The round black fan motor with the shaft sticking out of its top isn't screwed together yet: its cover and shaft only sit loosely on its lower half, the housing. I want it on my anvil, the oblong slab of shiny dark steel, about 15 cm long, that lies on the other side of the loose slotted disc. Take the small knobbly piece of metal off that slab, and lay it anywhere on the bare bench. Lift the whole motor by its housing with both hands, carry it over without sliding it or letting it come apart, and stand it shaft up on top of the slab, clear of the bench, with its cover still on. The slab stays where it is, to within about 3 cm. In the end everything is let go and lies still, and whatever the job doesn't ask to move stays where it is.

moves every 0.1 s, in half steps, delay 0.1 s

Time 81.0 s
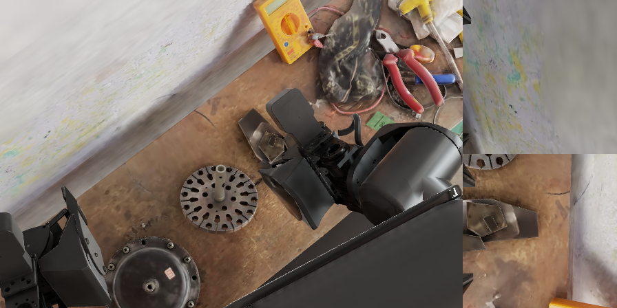C580 R523743303470588536577500564084e598671234 L429707278467555577593505536105e484668160

R493512505e513502527
R495506504e518500530
R501502507503498499460
R498500504503500499460
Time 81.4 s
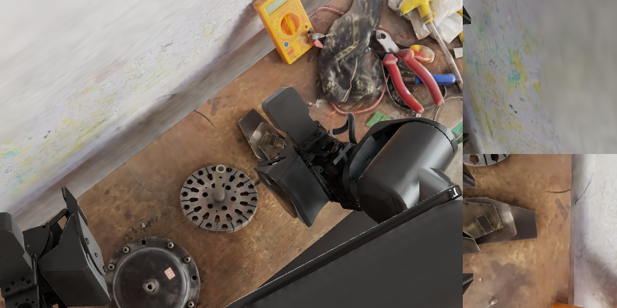C580 R522744304470588536577500564074e599671237 L429707278467555577593505536105e484668160

R498500499500500500464
R498500499500500500483
R498500499500500500484
R500500500500500500484
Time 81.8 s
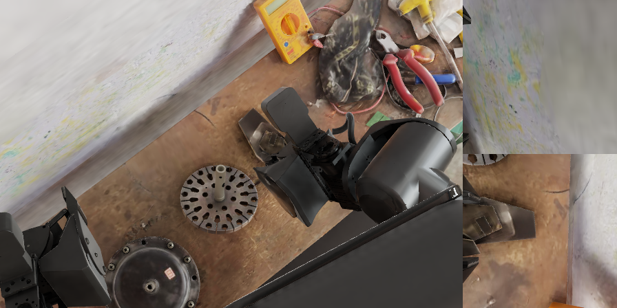C580 R521744304470588537577500564056e601671237 L429707278467555577593505536105e484668160

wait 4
R503482490
R508464481
R521460445500486500490
R532468412500474500490e591460492
R539498391498468499490e603448499
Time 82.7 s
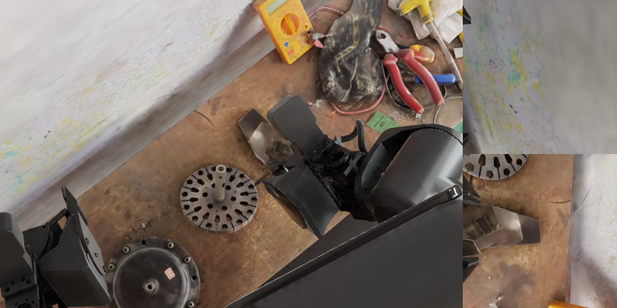C580 R525737294467588534571499570056e608667235 L429707278467555577593505536105e484668160

R535518389498468499490
R524540418498480499490
R511552447498490499490
R507544474
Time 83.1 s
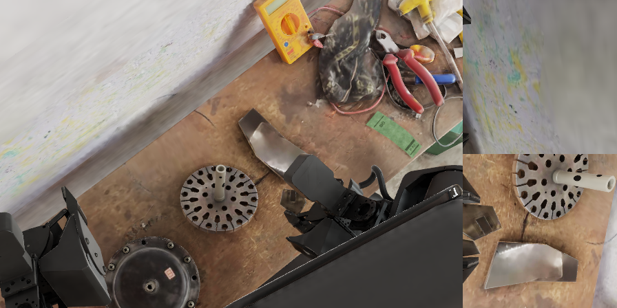C580 R530745278462588528560500580056e620660235 L429707278467555577593505536105e484668160

R501532485
R497518496
R496510498
R497502501499500502522
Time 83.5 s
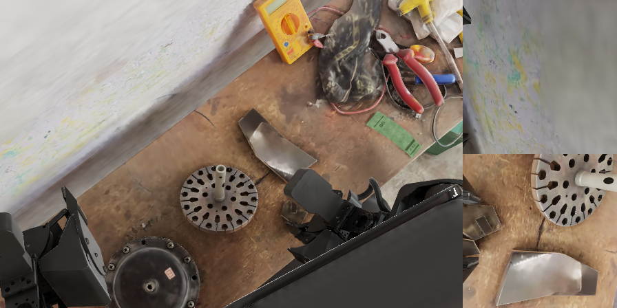C580 R530749276462588528559499581056e620660235 L429707278467555577593505536105e484668160

R497500501499500502522
R499500502500500500517
R501500503500500500506
hold
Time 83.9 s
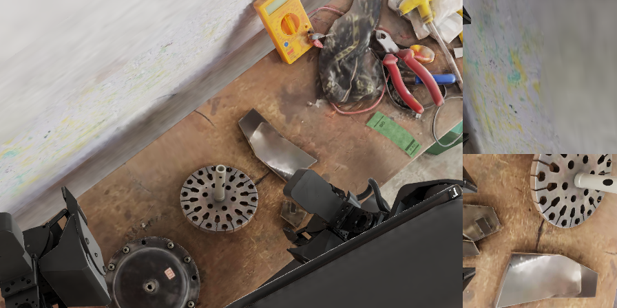C580 R530749276462588527559500581076e620660235 L429707278467555577593505536105e483668160

hold
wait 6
R504490497501498498500 L505504496497514501495
R507480495501496498500 L508508489494526503495
R502468483500490500500 L510516478489542508485
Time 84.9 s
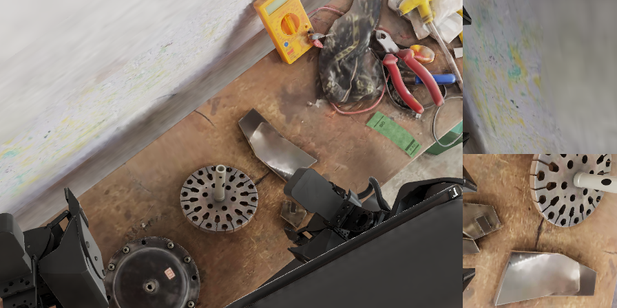C580 R530747276462588528558500582076e621660235 L430708277474556579596507527102e477665157

R499460472498484499500 L516520475488556509488e385452449
R483472461498482499489 L514524471485560510483e378444456
R469486456500480500489 L514526469485562510488
R461496454498480499484 L516526470486560508484
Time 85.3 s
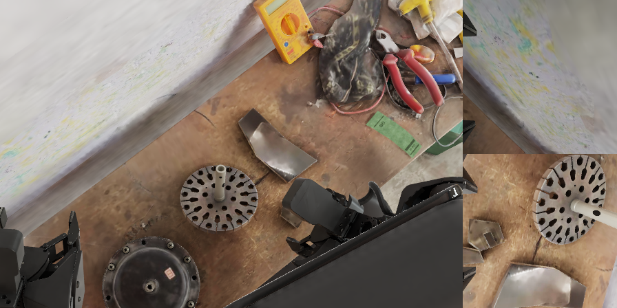C580 R528741270460589522548499588068e622659238 L435711272506562578597513482082e456657151

R460496456499480497489 L514528469485560510489
R457496458500482500488 L515526472486560508486
R454498459500482500492 L514526474486560508491
R455498462500482500492 L514528474487560511488
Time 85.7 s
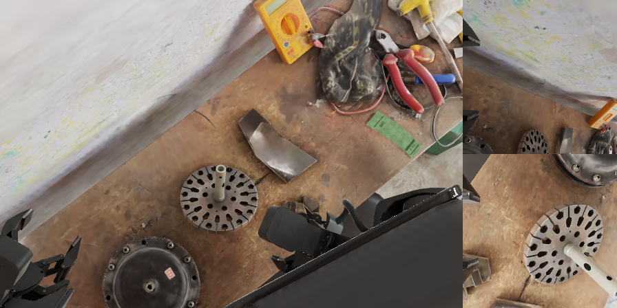C580 R521741262459590517536499593053e618663241 L439716266535570562578515440066e438648153

R452496463500482500495 L514528474487562511492
R454498464498484499495 L517528473486562508490
R451498464498484499500 L516528475486560508493
R451496469500484500500 L515530476486560508492
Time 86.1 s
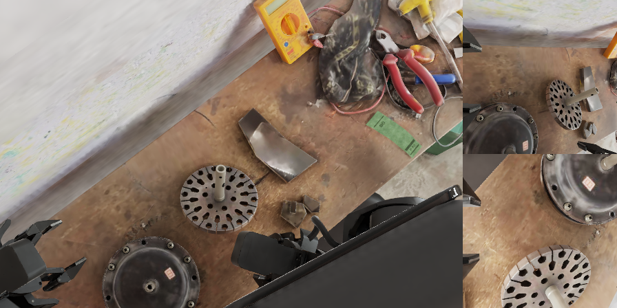C580 R512741254458590511525500597047e610668244 L443721260552578534542511410054e427646163

R448496470500486500500 L514528478488560509495
R448496470501486498500 L515528481488560509495
R448496470500486500500 L518530480488560509500
R457496474500488500500 L514526487490548506500
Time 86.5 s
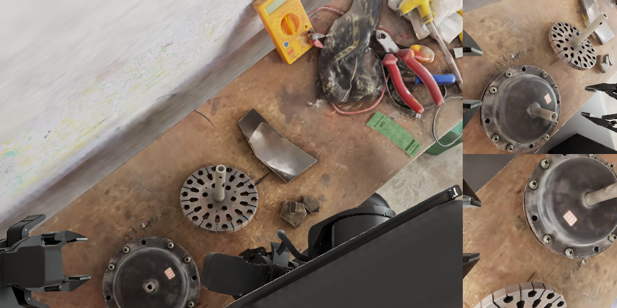C580 R502741248458590506515500599047e602671246 L447727255555584501497504400048e424649174

R468498483500490500500 L512520491493538505500
R477498488502494501500 L507512495495524504500
R486500492503496499500 L506508497497514501500
R495500493 L501504498497508501500
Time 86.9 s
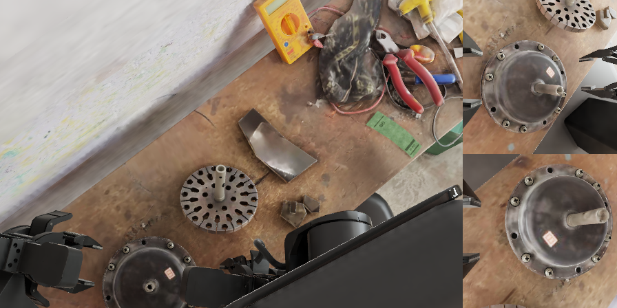C580 R497741245458591505510500599047e597673247 L449730253552585487477499403047e425653182

R496498498
hold
hold
hold
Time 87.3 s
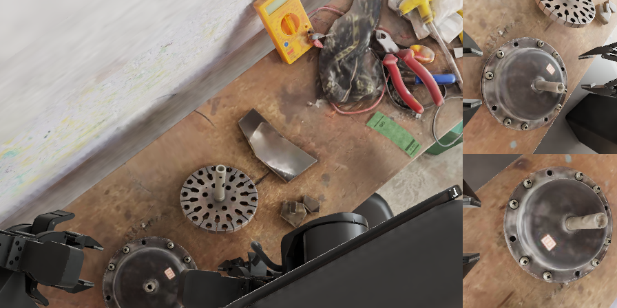C580 R497740245458591505510499599047e595674247 L449730253551585486476498403047e425653183

R490506497500498500500 L496518491500496500500
R483516498500496500500 L489532483500494500500
R476526498500494500500 L492554477
R471532498 L496568482500496500500
R475526500 L506558489
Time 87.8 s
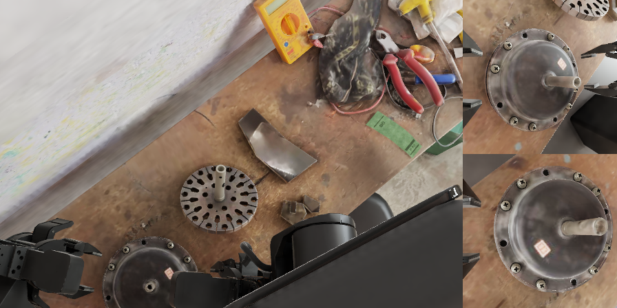C580 R493745245458591503507500600047e592674249 L447740250552585489479499402047e426655183

R482518499e482504516 L508540493
R488512501e489502517 L509522500
R492510502 L508512498
R490506501 L508506498
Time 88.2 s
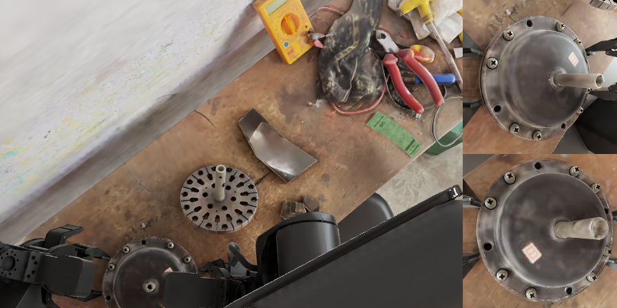C580 R490748245458591504507499600047e588675251 L449746249552585488480499402047e429657185

R489504499 L511504497
R485496499499498502500 L514502499
R484492500500498504500 L516500500501502498500
R478486502501500507500 L518498501
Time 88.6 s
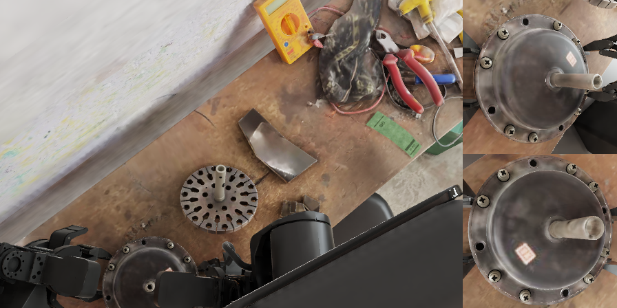C580 R489748245458591503506500600047e587675251 L450746249551585488480499402047e429657184

R471480503500502509500 L522496501502502496500
R464472503500502509500 L527494501503504495500
R457464504501502512500e487502516 L530492500502504492500
R459456505500502513500e489500517 L529486502502504492500
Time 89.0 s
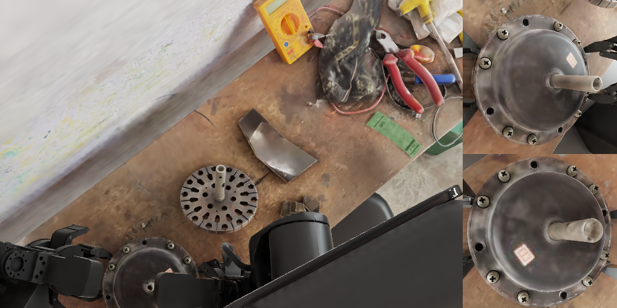C580 R489748244459591503506500600047e586675252 L450746249550586488479498402047e429657184

R459450509500502513500 L528480504502504492500
R459444508501502512500 L528472504504502493500
R461444509501504512500 L528470504504502493500
R459452508500504513500 L528476504502502492500
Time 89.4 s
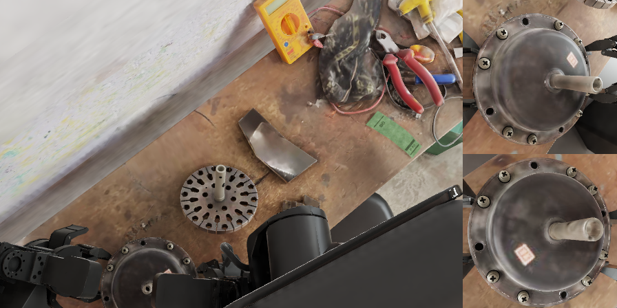C580 R488744244459591502505500600047e586675254 L450743249550586488479498402047e428656183

R460458506500504513500e492500514 L528482504502502492500
R462464507500504513500e492500514 L529488502502502492500
R460466510501502514500 L528490504504502493500
R461468509502502513500 L528490504504502493500
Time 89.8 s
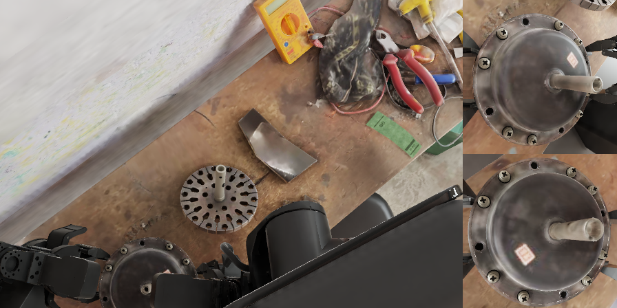C580 R489743244458591502506500600047e586675254 L450742249550586488479498402047e428656182

R461468509502502513500 L528492504502502492500
R461468509501504512500 L528492504502504492500
R461468509501504512500 L528492504502502492500
R462470507501504512500 L528494504502502492500
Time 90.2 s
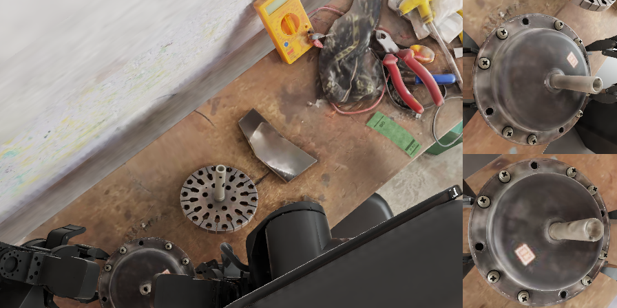C580 R488742244458591503506500600047e587675255 L450742249550586488479498402047e428656181

R462470507501502512500 L530494503502502492500
R464470508501502512500 L530494503502502492500
R467458510499500518500 L533482502503500495500
R472446510499496522500 L534472500502498496500
R478428515499488527500 L538454500503492495500
R486418522501484528500 L546442500504486493500
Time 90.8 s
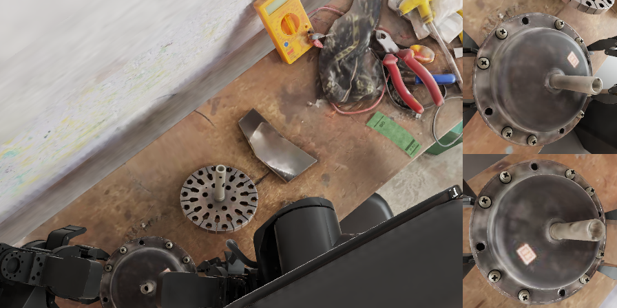C580 R490738245453588499501501600047e592673260 L451738248549586489484497401047e427654178

R494410536501478528500 L557428508506480494500
R501404544499474527500 L563422514506476494500
R506408556500476525500 L570422531506480494500
R509412559499480527500 L571428541504486493500
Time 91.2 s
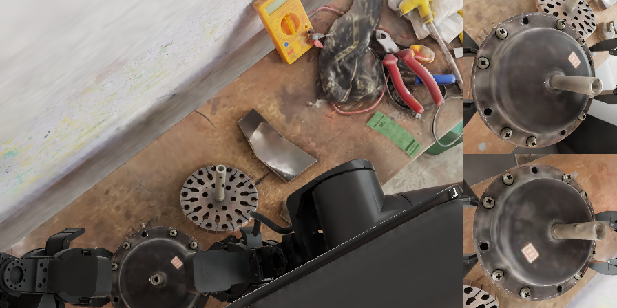C580 R496726254444582490484501599047e603666275 L458726250549587498502497400047e427651171

R508424557500484525500 L569440549506490494500
R509432555498488524500 L565448551506494494500
R499444536497492521500 L553460540506498494500
R505448537499494515500 L556462544506500494500
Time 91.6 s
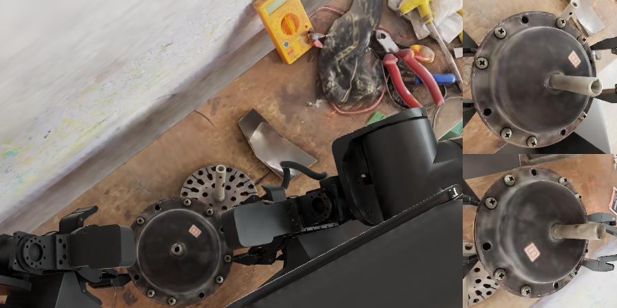C580 R502718266438577485476500597047e615655287 L465718258548588503510498400047e429654173

R511446542498492512500 L560464549503500495500
R504452539501494512500 L553466545506500494500
R503456536500496509500 L552468547506500494500
R510454540498494508500 L559468550503502495500
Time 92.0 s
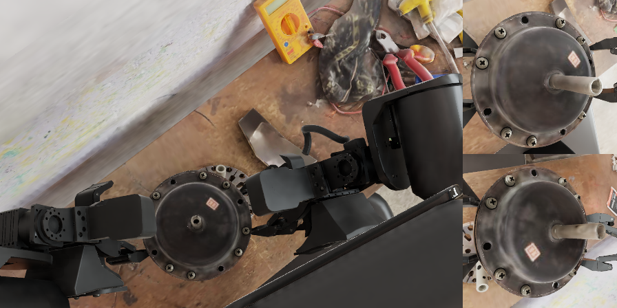C580 R509714274438576482472500596047e622646292 L472714266548588503512497401048e433659180

R504458534501496510500 L554470547506502494500
R504462534501496512500 L552476547506502494500
R513462539499496511500 L556480551503502495500e509514559
R509468534498498508500 L550478546506504494500e503506554
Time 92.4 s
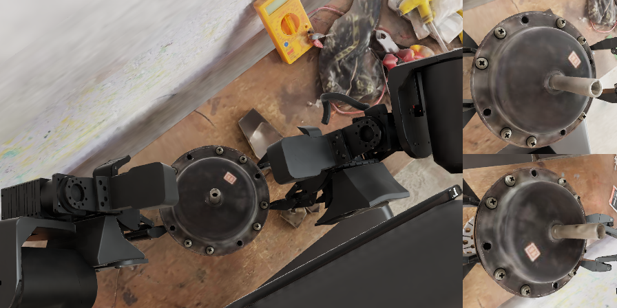C580 R516711285438577482471499596048e627637294 L479711276548587505514498401048e436663190

R507474533497498510500 L549482547505504496500
R514478542499496511500 L556490556
R509480537500498509500 L553488549503504495500
R507484533498498508500 L548492546503504495500
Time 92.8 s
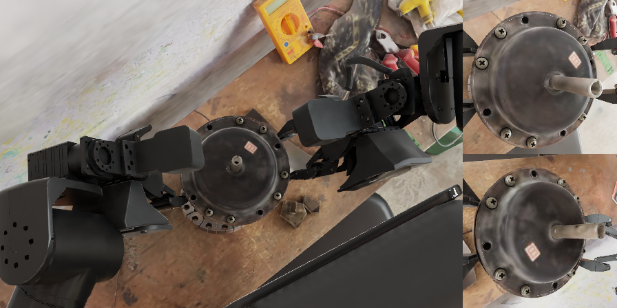C580 R522711295438576481471499596048e632629295 L486711286548587505514498401048e438665202

R509488541497498510500 L549498556503504495500e514500562
R505490537500498509500 L548494551505504496500e509496555
R504496534500498509500 L544498549504506497500
R508502541498498508500 L552508555503506495500
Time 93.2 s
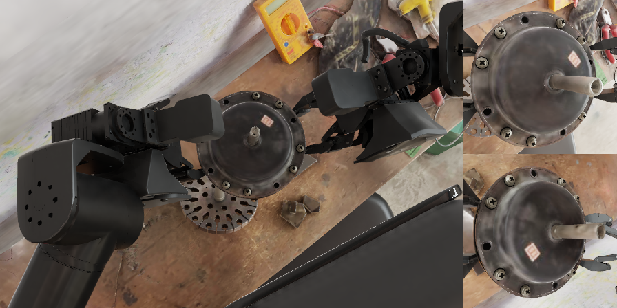C580 R527713303437575481471499596048e633626295 L490713294548587505513498401048e441665211

R503500536498498508500 L546502550505504496500
R498504533500500509500 L542508548503504495500
R500512538500500509500 L546518554503506495500
R495510529500500509500 L543512546503506495500
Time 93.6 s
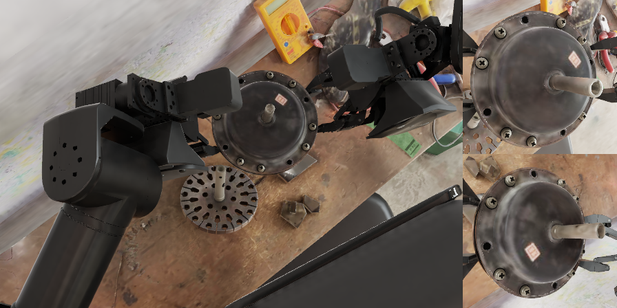C580 R533718313437576482472499596048e633627295 L496718305549587505512498401048e446665220

R487522511500504509500 L537524532503510495500
R483536498500508509500 L537542525503514495500e510488535
R482528490497506510500 L535534515502512496500e506488531
R472516476497504510500 L526520498502510496500
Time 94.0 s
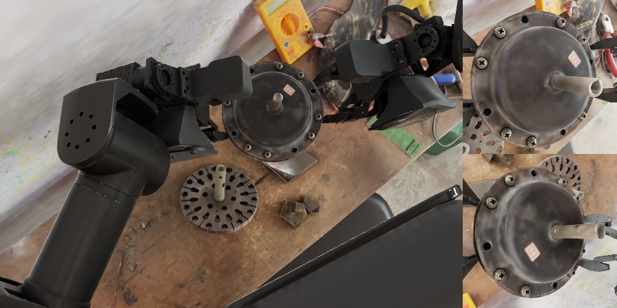C580 R535727315436576485477499597048e631631294 L498728309548588502507498400048e449664226

R466510470498504508500 L523512492504510493500
R464510465497504510500e494530481 L523514487502510492500
R468500471499502511500e498524483 L524506490502508492500
R467496477499502511500 L523500495504508493500
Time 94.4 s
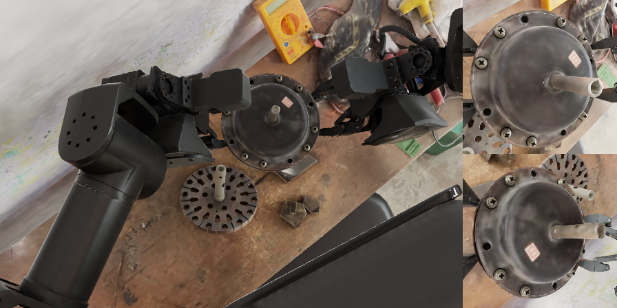C580 R535733311436576488481499598048e631635291 L498733306548588500503499400048e448664226

R465492481499502511500 L524498497504506493500e493494505
R467490482497500510500 L524498497503506495500e493494505
R468490483498500508500 L524496497503506495500
R467490485500500509500 L524494497502506492500
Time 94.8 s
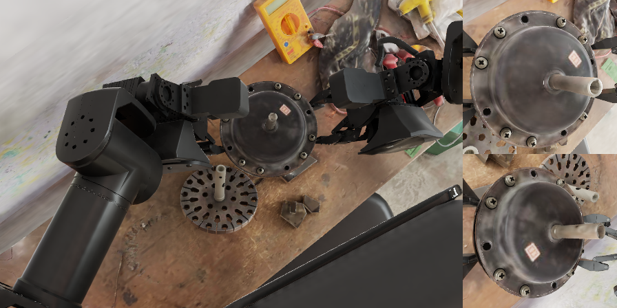C580 R534735309436576489482500598048e630637290 L497735305548588500501499400048e447663226

R468490487500500509500 L525494500502504492500
R469492490499498511500 L526496503502504492500
R470490493499498511500 L528492504504504493500
R472484494500498509500 L529486505503504495500
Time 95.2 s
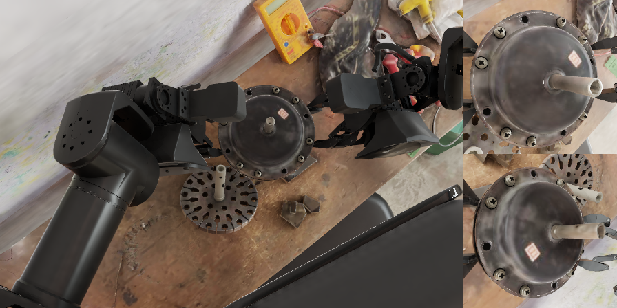C580 R533737309435575489483499599048e630639289 L496738305548588499501499400048e447663226

R472480494500498509500 L531484506503504495500
R472480494500498509500 L533482506504504493500
R471480495500498509500 L533482506504504493500
R471480495500498509500 L533482506504504493500e498496508
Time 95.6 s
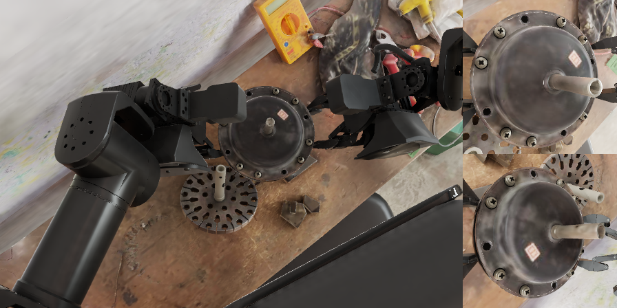C580 R533737308435575489483499598048e630639289 L496738304548588499501498400048e447663226

R471480495500498509500 L533482506504504493500e498496508
R467478494500498509500 L531480506504504493500
R467476494500498509500 L531480506504504493500
R467476494499498511500 L531480506504504493500
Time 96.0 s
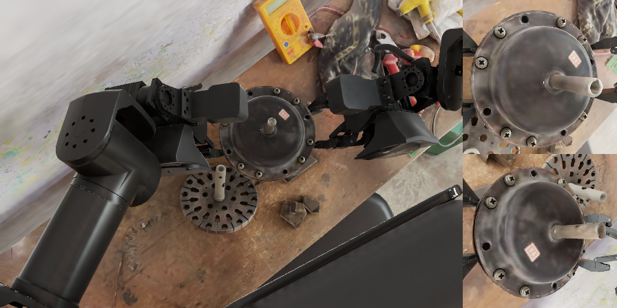C580 R534738309436576489483500599048e629639289 L497738305548588499501499400048e446663226

R467474494499498511500 L529480505504504493500
R467474494499498511500 L528480506504504493500
R467474494499498511500 L528482506502504492500
R467474494499498511500 L529482505502504492500
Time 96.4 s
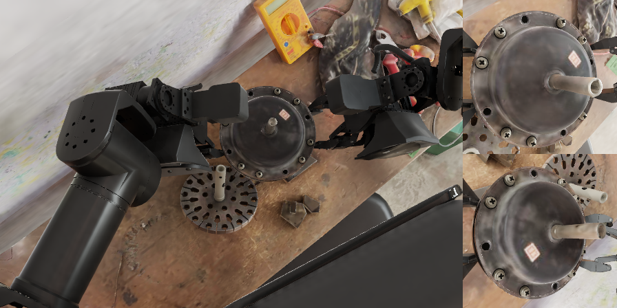C580 R534738308436576489483500599048e629639289 L497738304548588499501498400048e446663226

R466476495501498512500 L528482506504504493500
R466476495501498510500 L530482507504504493500
R467476494501498510500 L530482507504504493500
R467474494499498511500 L529482505504504493500
